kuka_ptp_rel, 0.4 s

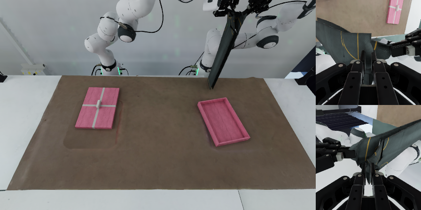R joints 45 42 44 -28 4 102 61, 247 334 546, -30 72 -62, 5 -64 -77, 11. L joints -98 -84 21 -107 23 67 -72, 242 405 542, 6 -63 -77, 7 -77 63, 12. Camera 1056 -56 894, -58 4 -81, 2 100 3

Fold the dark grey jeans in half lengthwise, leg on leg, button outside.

R: PTP_REL {A1 0.01, A2 -0.05, A3 -0.19, A4 -0.05, A5 0.11, A6 0.02, A7 -0.03}
R: GRIP(0.3)
L: PTP_REL {A1 -0.08, A2 0.50, A3 0.00, A4 0.45, A5 -0.08, A6 -0.13, A7 0.02}
L: GRIP(0.0)
